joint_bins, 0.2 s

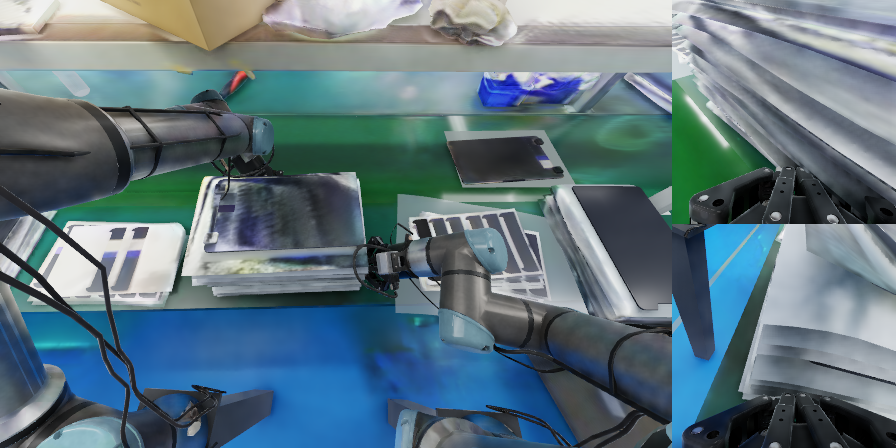R joints 80 -83 149 -159 -48 64, 366 -52 35, 15 65 -75, 93 17 33, 0. L joints 79 -53 90 -97 -128 -46, 533 173 34, -50 -53 -68, -72 69 0, 0. Camera 130 -8 654, 49 2 -87, 6 -100 1

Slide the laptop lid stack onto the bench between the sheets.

129 128 129 127 128 129 0 128 128 128 129 129 130 0
